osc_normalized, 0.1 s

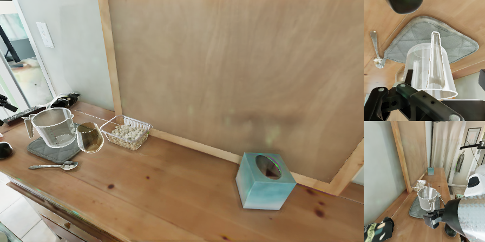R 297 230 131, 44 -53 -72, 77 64 0, 87. Camera 75 -563 524, 75 33 -57, 44 -90 5

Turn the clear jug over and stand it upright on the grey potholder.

[0.000, 0.000, 0.000, 0.000, 0.000, 0.000, -1.00]
